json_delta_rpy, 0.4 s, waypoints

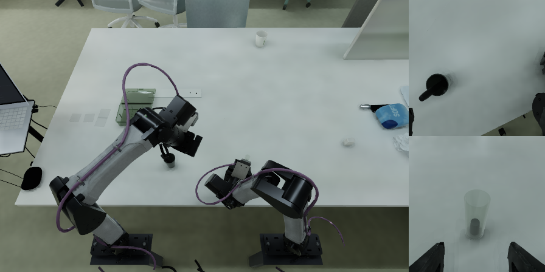R 296 -158 43, 84 -43 -34, -44 -90 4, 47. L 289 76 274, 37 -19 -91, -45 -89 0, 90. Camera -106 4 940, 53 0 -85, 0 -100 0

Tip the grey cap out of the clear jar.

{"right": {"position": {"x": 39.8, "y": -19.3, "z": -10.3}, "rotation": {"roll": -1.4, "pitch": -6.4, "yaw": 0.2}, "grip": 0.52}, "left": {"position": {"x": 0.0, "y": 0.1, "z": 0.0}, "rotation": {"roll": 0.1, "pitch": 0.1, "yaw": 0.0}}}
